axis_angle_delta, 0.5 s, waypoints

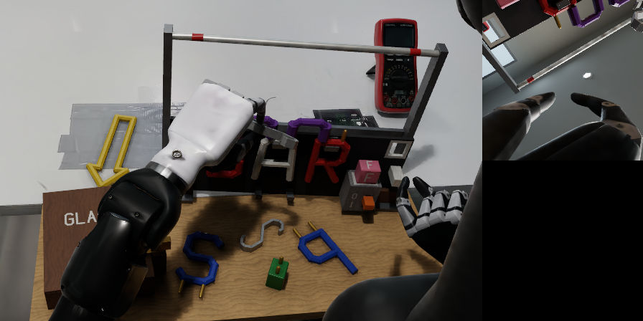R 367 -145 192, 95 23 21, -29 88 38, 16, tips -6 92 167, -6 134 176, -16 96 119, -34 97 119, -51 98 109. L 463 41 200, 56 -62 -55, 44 -34 83, 11, tips -13 100 168, -14 139 175, 1 103 122, 22 107 121, 38 110 118. Camera -115 202 719, 70 -17 -70, -14 -98 10

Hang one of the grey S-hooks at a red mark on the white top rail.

right position: 0.0 0.0 0.0; rotation: 0.76 0.33 0.56 0.1; gripper: 2.0; thumb: 0.0 0.0 0.0; index: 0.0 0.0 0.0
left position: 3.4 4.1 3.2; rotation: 0.74 -0.67 0.05 38.6; gripper: 0.0; thumb: 0.0 0.0 0.0
